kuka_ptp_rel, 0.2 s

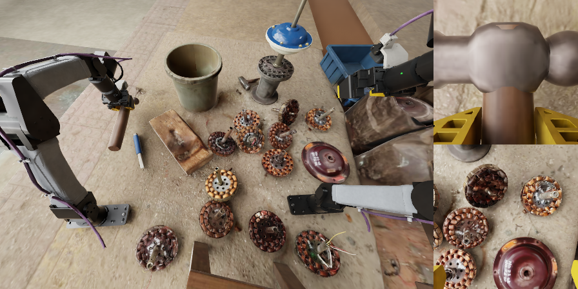R joints -12 78 98 -83 -5 -12, 277 -445 315, 46 -1 -89, 1 -100 1, 93. L joints -4 124 102 -61 -2 -10, 447 378 79, 14 3 -99, 11 -99 -2, 37. Camera -33 -5 617, 45 -5 -89, -5 -100 3

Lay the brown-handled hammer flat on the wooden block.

L: PTP_REL {A1 -1.77, A2 -1.10, A3 2.41, A4 -3.00, A5 -0.59, A6 -2.67}
L: GRIP(0.0)
